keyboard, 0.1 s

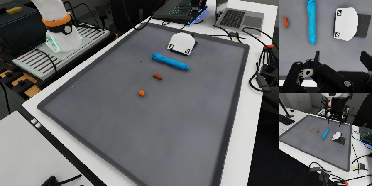R 212 213 558, 0 100 1, 55 0 83, 88. Camera 412, -3 77 63, 100 4 0

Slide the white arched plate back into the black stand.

esc
